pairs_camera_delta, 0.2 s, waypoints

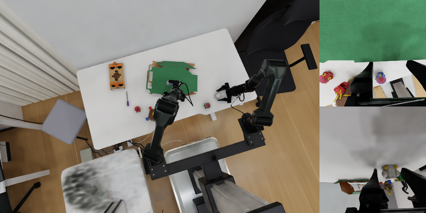R 432 -80 1280, -61 21 77, 6 97 -22, 64. L 95 -60 1214, 0 10 100, 100 8 -1, 86. Camera 1255, 0 -21 -98

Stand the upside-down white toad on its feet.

R: position x=-3 y=+1 z=+1 rotation rx=+0.3 ry=+0.1 rz=-1.0 grip=-25 | L: position x=-9 y=-16 z=+3 rotation rx=-0.4 ry=+0.0 rz=+0.1 grip=-1
